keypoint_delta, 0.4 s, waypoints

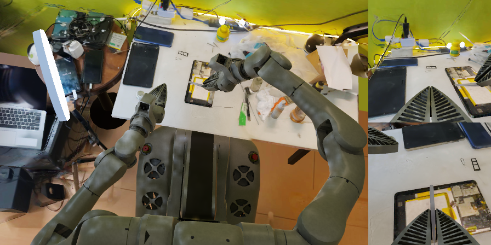R 96 1184 617, -50 85 19, 35 0 93, 8. L -65 1147 588, 31 37 87, 94 0 -34, 0. Camera 1215, 1 93 36, 100 -1 0

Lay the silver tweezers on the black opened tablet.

R499503499495501486506501513 L500500500500500500500500500
